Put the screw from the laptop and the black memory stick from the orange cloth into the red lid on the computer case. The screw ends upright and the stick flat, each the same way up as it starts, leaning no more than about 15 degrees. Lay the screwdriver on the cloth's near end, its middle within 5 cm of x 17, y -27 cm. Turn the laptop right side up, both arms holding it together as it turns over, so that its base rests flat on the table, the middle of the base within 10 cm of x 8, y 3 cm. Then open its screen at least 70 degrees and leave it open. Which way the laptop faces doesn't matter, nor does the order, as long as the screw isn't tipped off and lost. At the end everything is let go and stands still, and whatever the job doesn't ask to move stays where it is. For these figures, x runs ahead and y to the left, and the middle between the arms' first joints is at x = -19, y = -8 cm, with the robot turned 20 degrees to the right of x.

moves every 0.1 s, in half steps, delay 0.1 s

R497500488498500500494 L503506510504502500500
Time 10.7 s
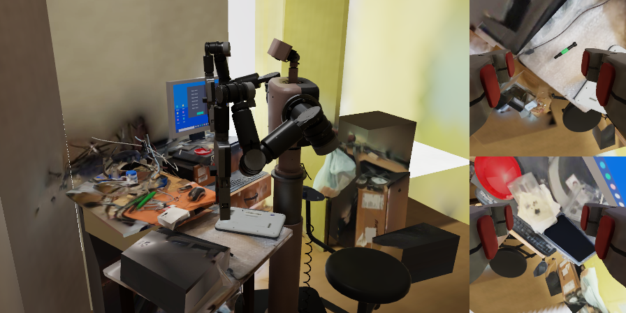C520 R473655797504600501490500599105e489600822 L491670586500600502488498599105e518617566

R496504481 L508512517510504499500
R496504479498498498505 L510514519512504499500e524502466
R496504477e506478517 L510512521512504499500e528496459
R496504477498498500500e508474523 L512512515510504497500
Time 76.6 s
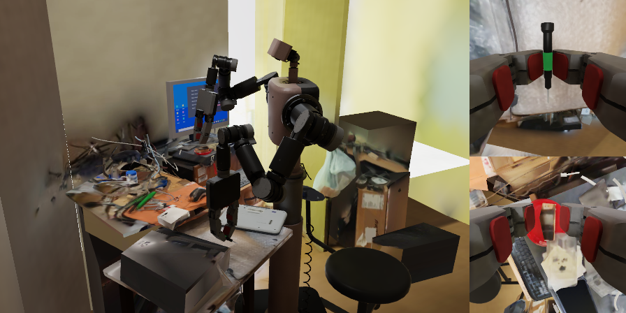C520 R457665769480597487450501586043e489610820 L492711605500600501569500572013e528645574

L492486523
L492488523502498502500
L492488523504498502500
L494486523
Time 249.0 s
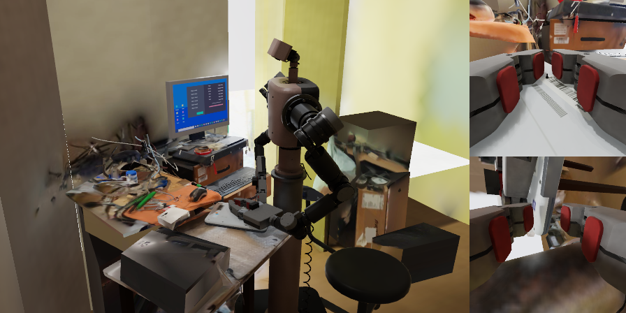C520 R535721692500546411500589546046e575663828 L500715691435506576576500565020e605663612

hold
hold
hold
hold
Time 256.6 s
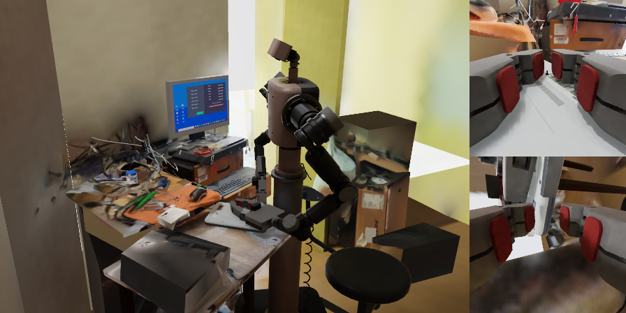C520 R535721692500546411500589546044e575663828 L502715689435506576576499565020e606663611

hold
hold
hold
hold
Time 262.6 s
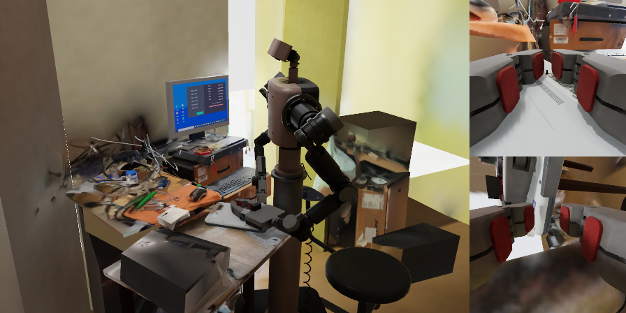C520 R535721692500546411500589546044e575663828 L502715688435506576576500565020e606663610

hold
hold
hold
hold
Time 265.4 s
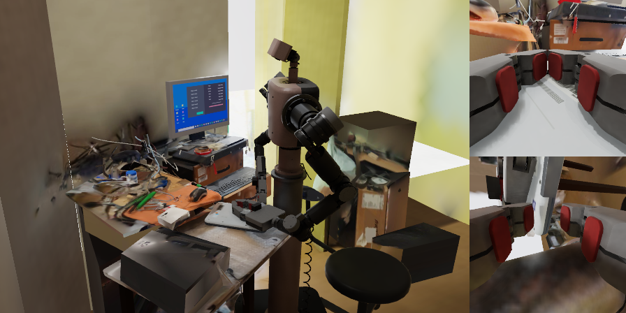C520 R535721692500546411500589546046e575663828 L502715688435506576576499565010e606663610

hold
hold
hold
hold
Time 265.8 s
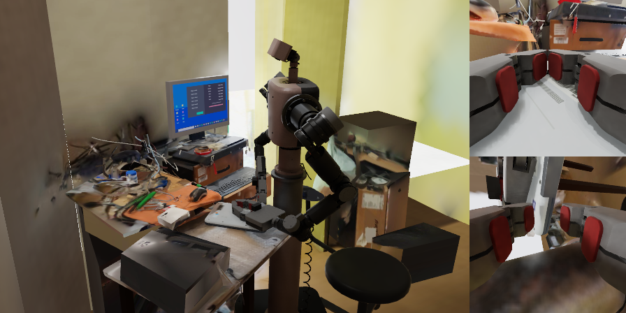C520 R535721692500546411500589546046e575663828 L502715688435506576576499565010e606663610

hold
hold
hold
hold
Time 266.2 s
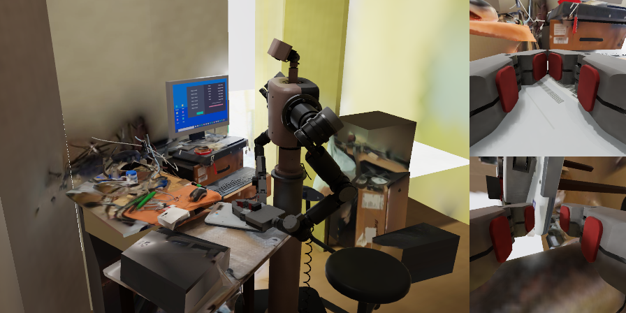C520 R535721692500546411500589546045e575663828 L502715688435506576576499565010e606663610

hold
hold
hold
hold
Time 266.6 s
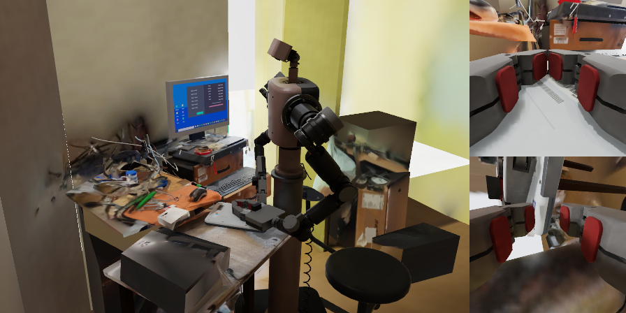C520 R535721692500546411500589546045e575663828 L502715688435506576576499565010e606663610

hold
hold
hold
hold
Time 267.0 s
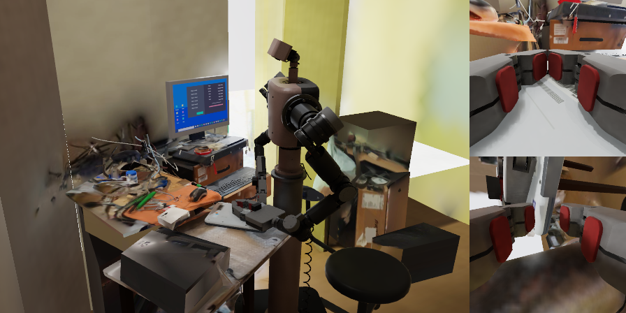C520 R535721692500546411500589546044e575663828 L502715688435506576576499565010e606663610

hold
hold
hold
hold
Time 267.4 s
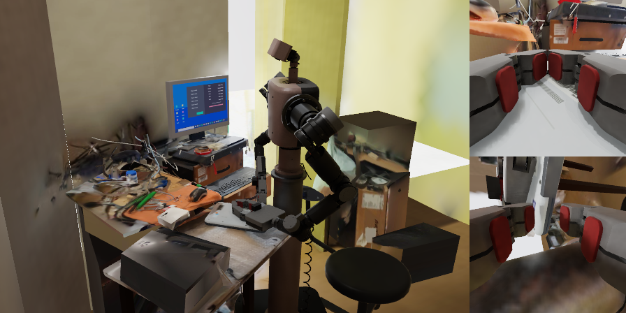C520 R535721692500546411500589546044e575663828 L502715688435506576576499565010e606663610

hold
hold
hold
hold
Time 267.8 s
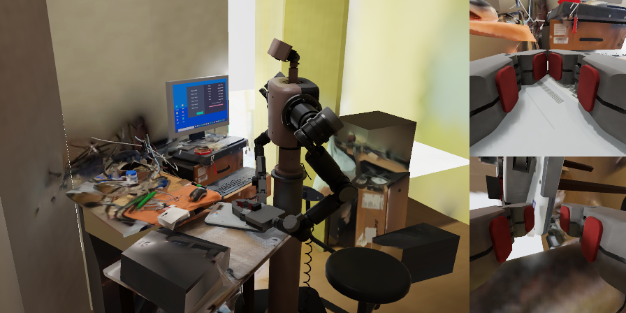C520 R535721692500546411500589546044e575663828 L502715688435506576576499565010e606663610

hold
hold
hold
hold
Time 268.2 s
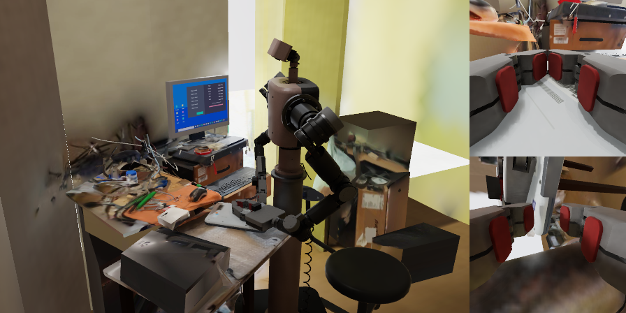C520 R535721692500546411500589546045e575663828 L502715688435506576576499565010e606663610

hold
hold
hold
hold
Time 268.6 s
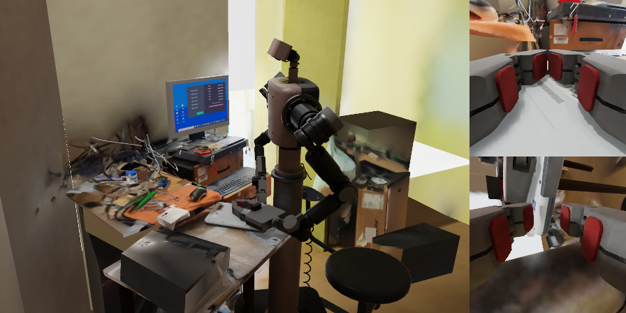C520 R535721692500546411500589546046e575663828 L502715688435506576576499565010e606663610

hold
L500496500
L500494500
L500492502
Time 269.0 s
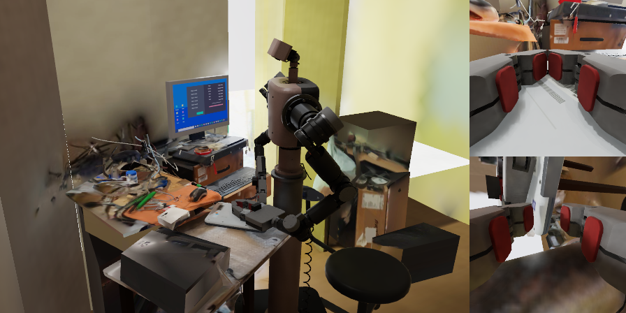C520 R535721692500546411500589546045e575663828 L502715688435506576576499565010e606663610

L500488502
L502492500
hold
hold
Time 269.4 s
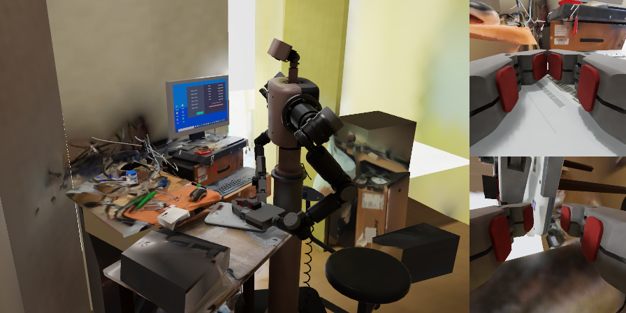C520 R535721692500546411500589546047e575663828 L502714688435506576576499565010e608662610

hold
hold
hold
hold
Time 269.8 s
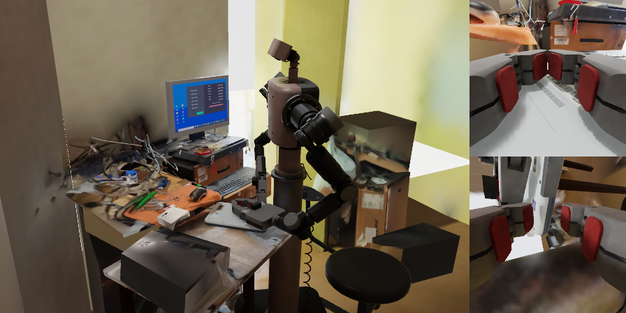C520 R535721692500546411500589546046e575663828 L502714688435506576576499565010e608662610

hold
hold
hold
hold
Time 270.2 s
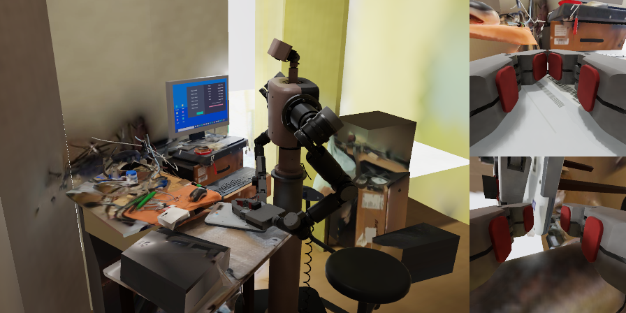C520 R535721692500546411500589546046e575663828 L502714688435506576576499565010e608662610

hold
hold
hold
hold
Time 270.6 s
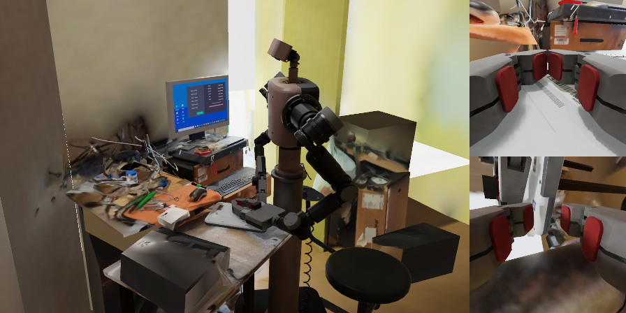C520 R535721692500546411500589546046e575663828 L502714688435506576576499565010e608662610

hold
hold
hold
hold
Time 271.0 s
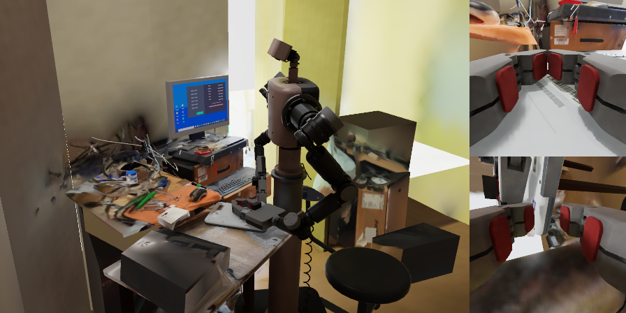C520 R535721692500546411500589546046e575663828 L502714688435506576576499565010e608662610

hold
hold
hold
hold
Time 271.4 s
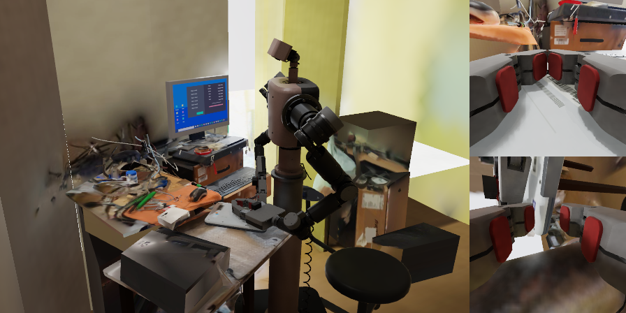C520 R535721692500546411500589546045e575663828 L502714688435506576576499565010e608662610

hold
hold
hold
hold
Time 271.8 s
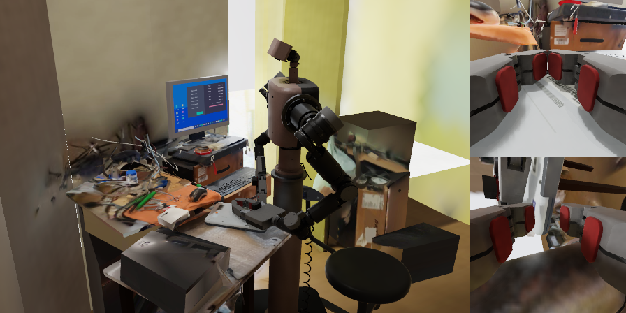C520 R535721692500546411500589546045e575663828 L502714688435506576576499565010e608662610

hold
hold
hold
hold
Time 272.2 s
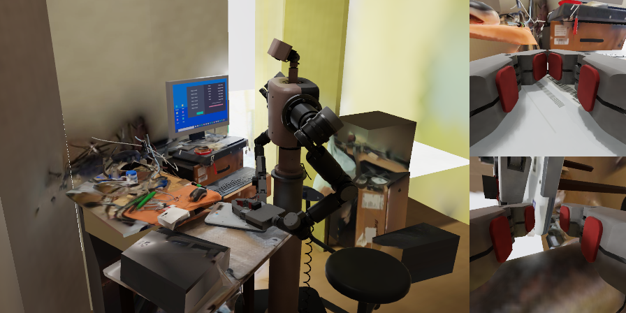C520 R535721692500546411500589546044e575663828 L502714688435506576576499565010e608662610

hold
hold
hold
hold
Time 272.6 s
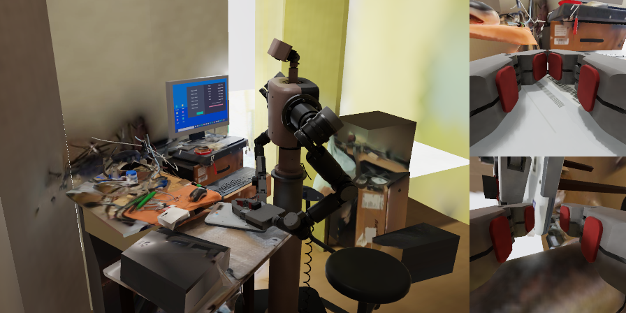C520 R535721692500546411500589546044e575663828 L502714688435506576576499565010e608662610

hold
hold
hold
hold
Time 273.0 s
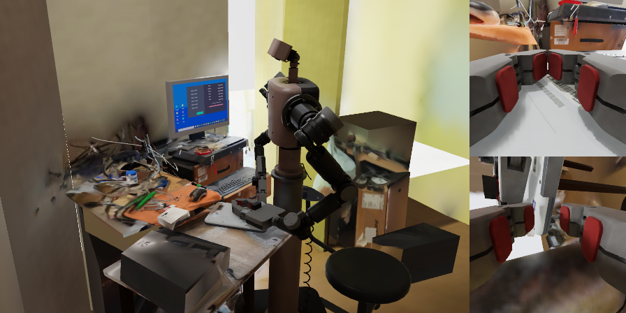C520 R535721692500546411500589546044e575663828 L502714688435506576576499565010e608662610

hold
hold
hold
hold
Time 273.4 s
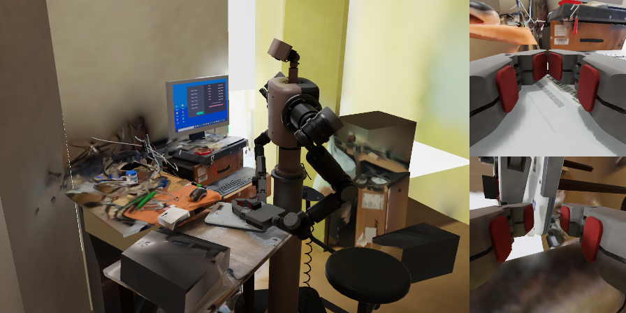C520 R535721692500546411500589546045e575663828 L502714688435506576576499565010e608662610

hold
hold
hold
hold
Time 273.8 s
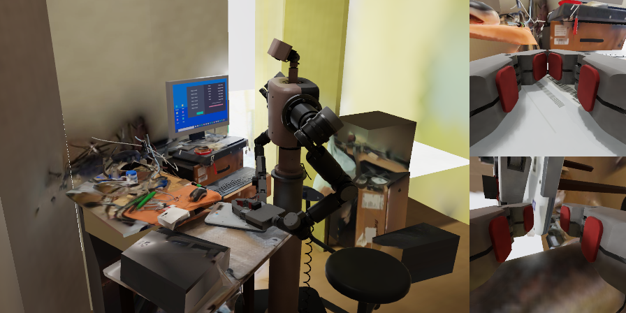C520 R535721692500546411500589546045e575663828 L502714688435506576576499565010e608662610

hold
hold
hold
hold
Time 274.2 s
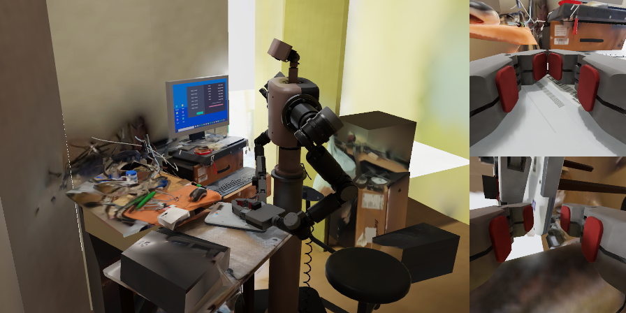C520 R535721692500546411500589546045e575663828 L502714688435506576576499565010e608662610

hold
hold
hold
hold
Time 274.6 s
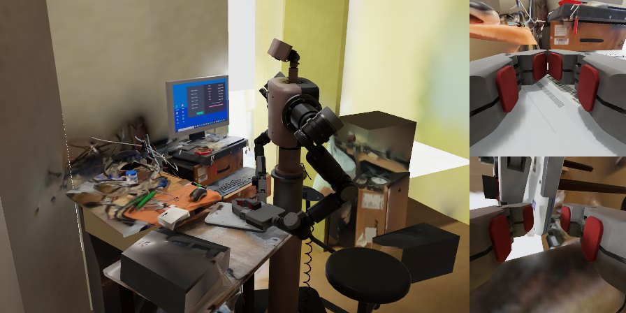C520 R535721692500546411500589546046e575663828 L502714688435506576576499565010e608662610

hold
hold
hold
hold
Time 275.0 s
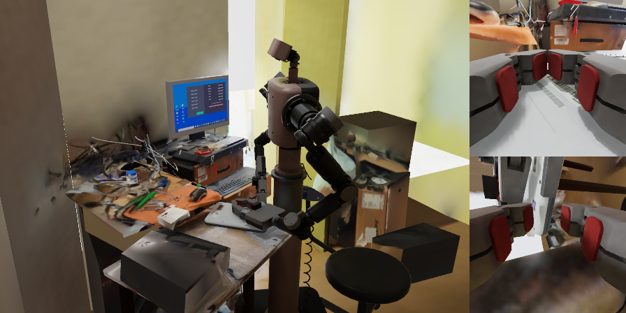C520 R535721692500546411500589546046e575663828 L502714688435506576576499565010e608662610

hold
hold
hold
hold
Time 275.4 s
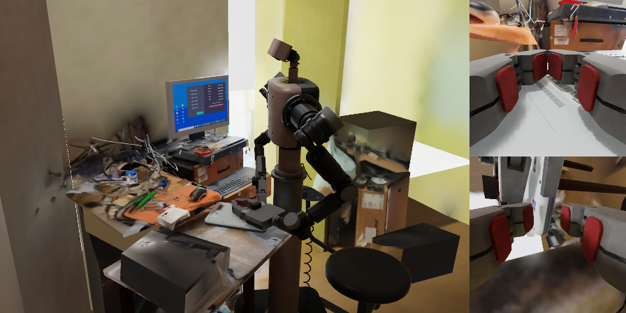C520 R535721692500546411500589546046e575663828 L502714688435506576576499565010e608662610

hold
hold
hold
hold
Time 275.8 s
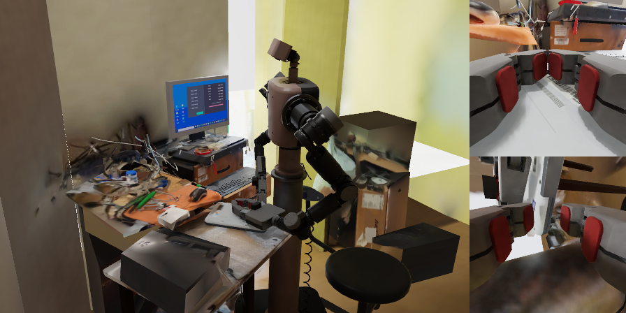C520 R535721692500546411500589546046e574663828 L502714688435506576576499565010e608662610

hold
hold
hold
hold
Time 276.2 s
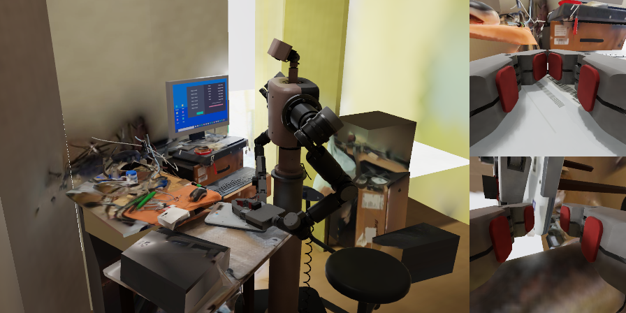C520 R535721692500546411500589546046e574663828 L502714688435506576576499565010e608662610

hold
hold
hold
hold
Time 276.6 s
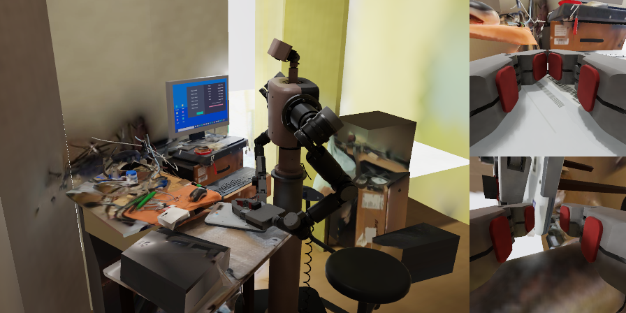C520 R535721692500546411500589546045e574663828 L502714688435506576576499565010e608662610

hold
hold
hold
hold
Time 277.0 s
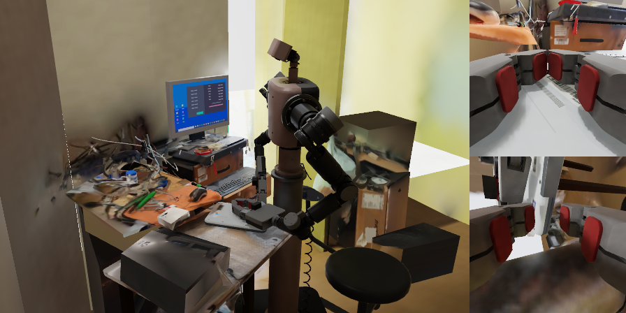C520 R535721692500546411500589546045e574663828 L502714688435506576576499565010e608662610

hold
hold
hold
hold
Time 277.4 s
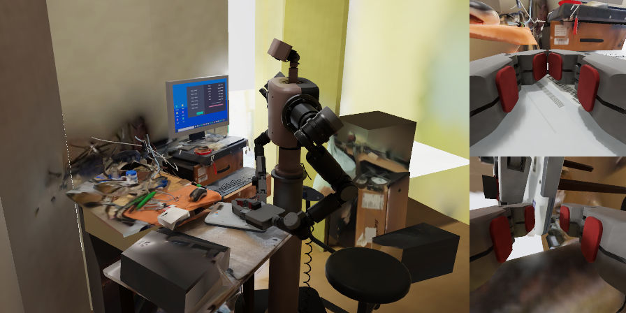C520 R535721692500546411500589546043e574663828 L502714688435506576576499565010e608662610

hold
hold
hold
hold
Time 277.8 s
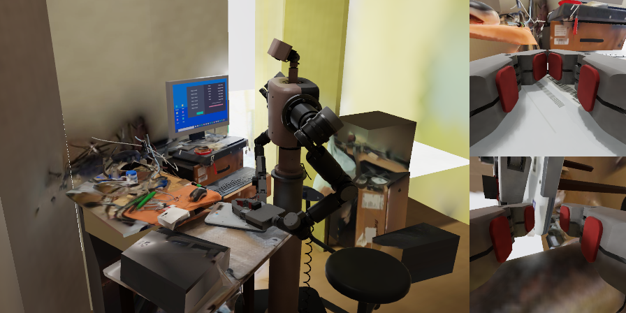C520 R535721692500546411500589546044e574663828 L502714688435506576576499565010e608662610

hold
hold
hold
hold
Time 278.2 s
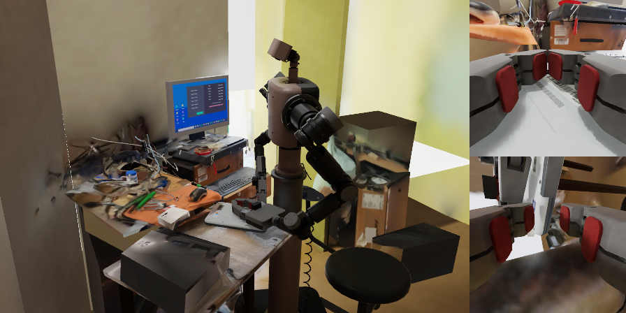C520 R535721692500546411500589546044e574663828 L502714688435506576576499565010e608662610

hold
hold
hold
hold
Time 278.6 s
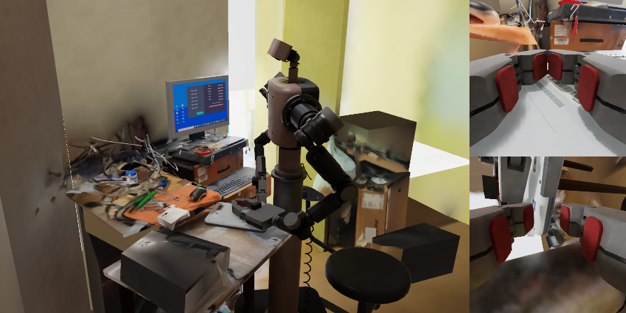C520 R535721692500546411500589546044e574663828 L502714688435506576576499565010e608662610

hold
hold
hold
hold
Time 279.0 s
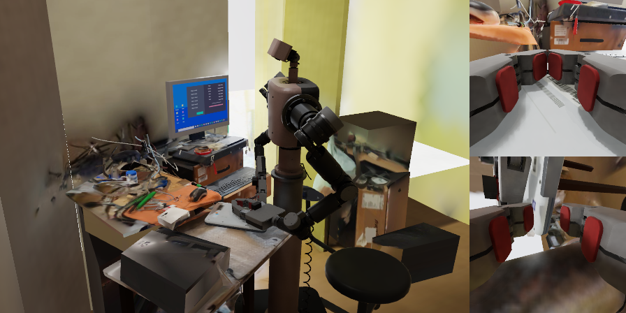C520 R535721692500546411500589546045e574663828 L502714688435506576576499565010e608662610

hold
hold
hold
hold
